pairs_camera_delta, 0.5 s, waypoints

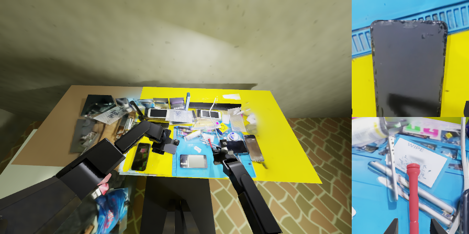R 231 188 610, -13 -23 96, 98 -15 10, 27. L -67 166 632, 17 53 83, -27 83 -48, 96. Base. Camera 677, 1 -50 -87

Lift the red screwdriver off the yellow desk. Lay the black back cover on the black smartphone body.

R: position x=+1 y=+11 z=+29 rotation rx=-0.8 ry=-0.1 rz=-0.3 grip=+1 | L: position x=+1 y=+18 z=+29 rotation rx=-0.5 ry=-0.4 rz=+0.1 grip=+1 | base forward=+0 left=+0 turn_left=+0.1
